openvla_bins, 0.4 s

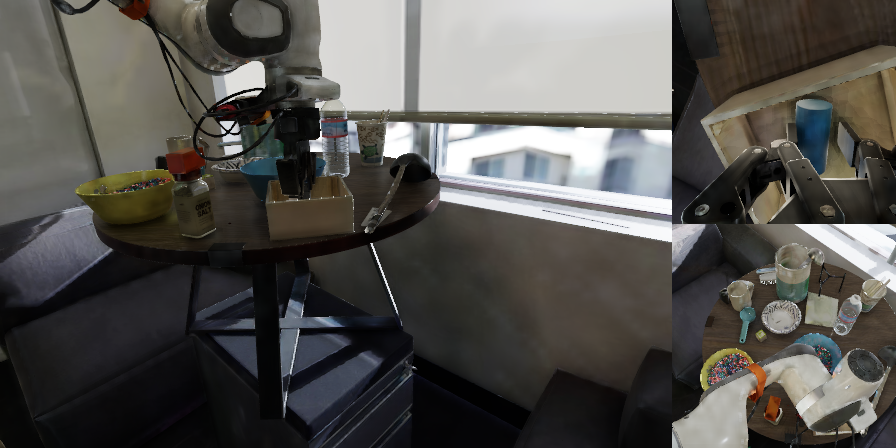R -59 -25 629, 3 96 27, 21 -27 94, 41. Camera 229, -5 -93 -36

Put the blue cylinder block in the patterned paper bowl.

128 128 128 128 127 129 1
